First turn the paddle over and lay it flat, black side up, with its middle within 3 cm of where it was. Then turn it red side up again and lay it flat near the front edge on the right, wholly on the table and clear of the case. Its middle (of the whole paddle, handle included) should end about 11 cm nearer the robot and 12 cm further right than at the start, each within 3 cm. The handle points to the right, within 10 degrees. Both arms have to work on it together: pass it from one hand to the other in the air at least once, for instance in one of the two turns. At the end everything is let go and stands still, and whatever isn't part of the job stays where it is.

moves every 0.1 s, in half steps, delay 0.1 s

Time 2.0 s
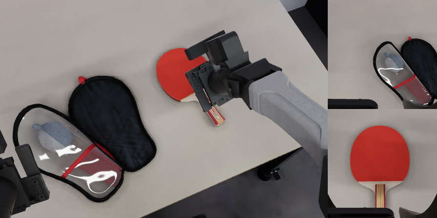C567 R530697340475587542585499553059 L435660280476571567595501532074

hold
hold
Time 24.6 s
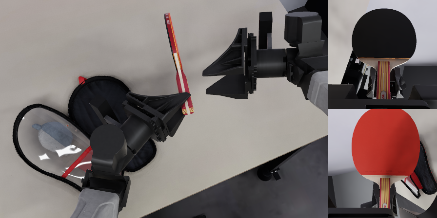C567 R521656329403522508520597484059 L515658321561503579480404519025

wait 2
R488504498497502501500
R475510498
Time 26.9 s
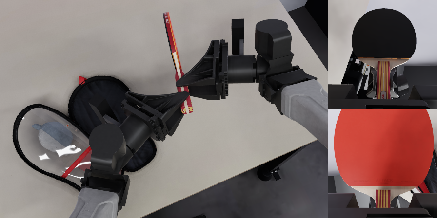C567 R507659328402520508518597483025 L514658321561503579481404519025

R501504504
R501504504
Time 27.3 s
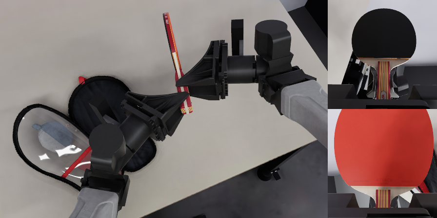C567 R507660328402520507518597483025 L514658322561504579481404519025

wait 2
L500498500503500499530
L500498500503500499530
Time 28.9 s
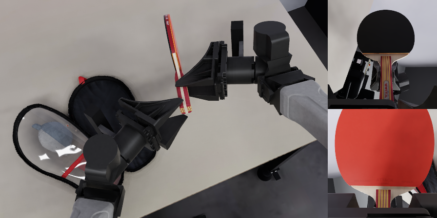C567 R507660328403521509519597483025 L506659312560505580480404521060

R526512509522502486490 L424448390509504499500
R545526516539502473490 L443460403504506499500
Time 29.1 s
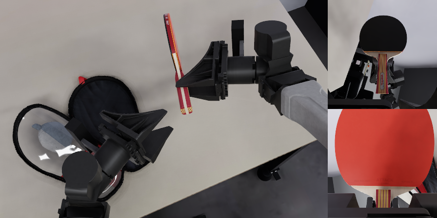C567 R508661327403523508521597486025 L501655306559503581480404518060

R562532528552504466490 L457476417500508500500
R578542536570500453490 L481496447496508499500
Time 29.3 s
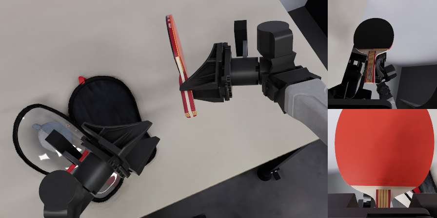C567 R512663328404527510527596496025 L496650300559499581480403514060

R589552538578496443490 L495514466492506499500
R594564533578488434490 L502520482490506499500
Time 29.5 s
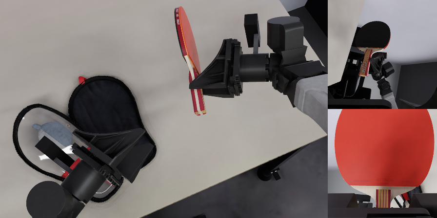C567 R518664331407535516537592514025 L495650297560499580480403514060

R599572531574482429490 L502518488492504499500
R601574527569472425490 L501512490494502500500
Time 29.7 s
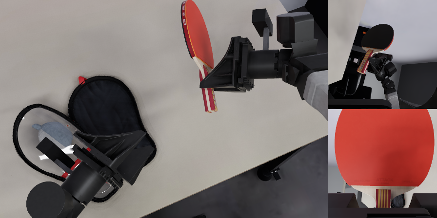C567 R524668333413544520549581532025 L495650297561500579480403515060

R605574527566464421490 L501512492
R607574527560454421490 L499510491
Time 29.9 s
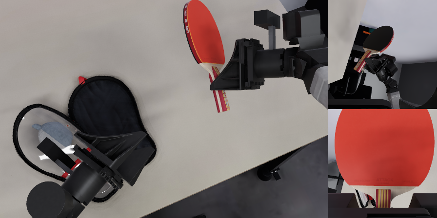C567 R532671335421557523559560554025 L495652296561502579480404517060

R609580528553446421490 L500504494
R610586526542440422490 L499498496
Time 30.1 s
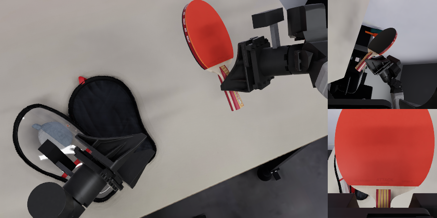C567 R537672337426563524560544567025 L495652296561503579480404519060

R610594524534434421490 L498496499
R610594520527428425490
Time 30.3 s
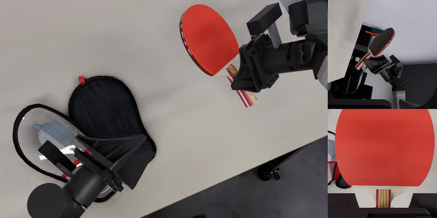C567 R544677339435573521555526580025 L495652295561502579480404518060

R610586518522422427490
R610580518515416433490
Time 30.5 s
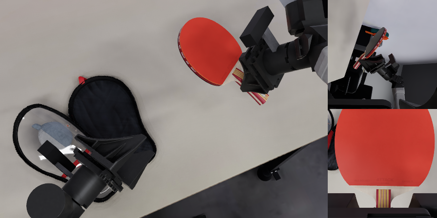C567 R550682341444581516542511590025 L495652295561502579480404518060

R608574517511412438490
R605574514505410444490
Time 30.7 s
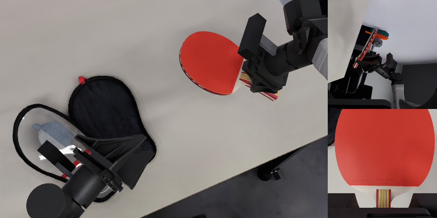C567 R558686343455589509518499598025 L495652295561502579480404518060

R601574508499410449490
R589578506494420456490
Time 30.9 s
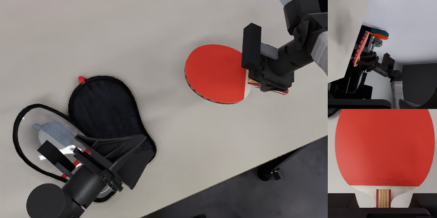C567 R563689344462592505502496600025 L495652295561502579480404518060

R577580504491428461490
R559582500489446471490
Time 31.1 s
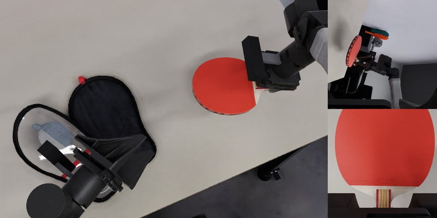C567 R568693345469595499483496598025 L495652295561502579480404518060

R547584500489460477490
R535580497491476484490
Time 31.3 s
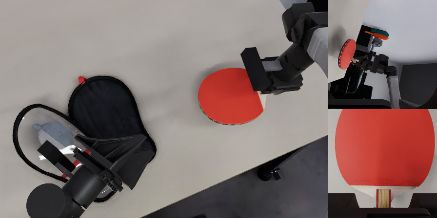C567 R570697346474597495471497596025 L495652295561502579480404518060

R528584493489488488490
R522580491489496490490
